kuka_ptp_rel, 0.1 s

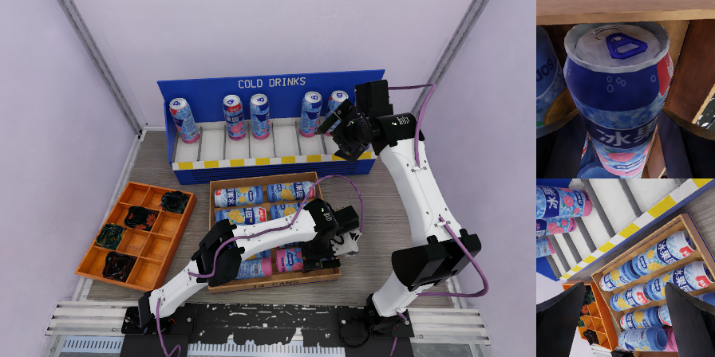R joints 13 97 112 -60 -3 52, 416 -174 317, 67 21 -71, -39 -72 -58, 79. L joints -68 140 128 -73 4 15, 169 -121 58, -6 -11 -99, -99 -12 7, 65. Camera -95 -21 892, 56 2 -83, 1 -100 -2

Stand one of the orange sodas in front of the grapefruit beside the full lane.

R: GRIP(80.0)
L: PTP_REL {A1 1.30, A2 -4.58, A3 -1.31, A4 5.11, A5 -2.53, A6 -1.29}
L: GRIP(24.4)
